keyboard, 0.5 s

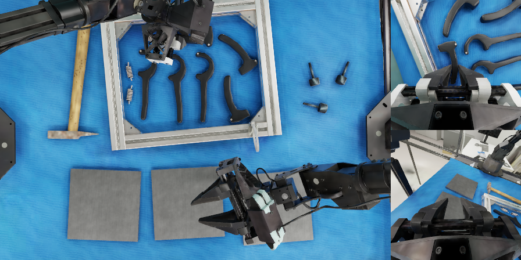R 19 715 -133, -89 32 -31, -39 -21 90, 32. L -21 819 219, 40 91 -8, -20 0 -98, 16. Camera 836, 1 100 3, 100 -1 0

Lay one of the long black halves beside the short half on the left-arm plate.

R> d2 f1 w37 k6 e10 l11 x4 L> d1 r9 w1 x16
